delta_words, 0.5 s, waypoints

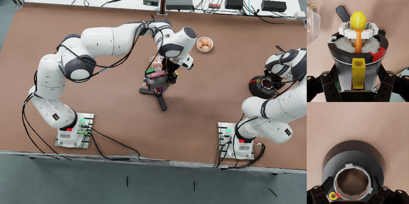R 787 1208 603, -1 100 -1, 39 -1 -92, 88. L 80 1042 563, -25 96 -11, 32 -2 -95, 75. Camera 1276, 1 93 36, 100 -1 0

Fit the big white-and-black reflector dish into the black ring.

R right 1 down 2 tipaway 1 tipright 1 open 1 L right 7 down 21 away 7 tipaway 1 close 41
